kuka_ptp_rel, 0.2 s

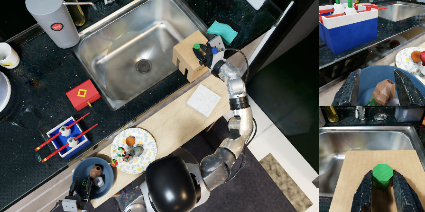R joints -49 -61 9 28 56 36 25, 448 -261 169, 92 31 -24, 32 -95 0, 24. L joints 50 36 43 -4 -53 -11 -67, 138 303 26, 91 -40 -12, -40 -92 1, 43. Camera 4 45 1070, 29 -10 -95, -33 -95 0

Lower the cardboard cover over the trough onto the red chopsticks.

R: PTP_REL {A1 1.11, A2 0.62, A3 -1.54, A4 -6.82, A5 3.13, A6 3.45, A7 -6.30}
R: GRIP(0.0)
L: PTP_REL {A1 0.54, A2 -1.18, A3 -0.44, A4 -7.09, A5 0.09, A6 1.95, A7 6.32}
L: GRIP(44.0)
